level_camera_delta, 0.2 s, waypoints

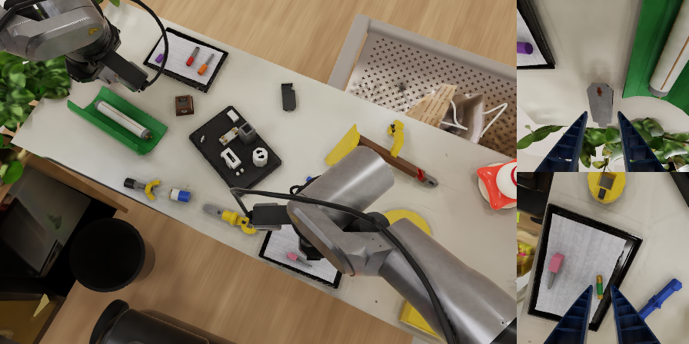R 101 731 109, 0 100 0, 1 0 100, 23. L -327 708 441, -17 96 21, -50 10 -86, 39. Camera 758, 0 96 29, 100 0 0

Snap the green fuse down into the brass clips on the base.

R501506497499500500496 L500500500500500500499
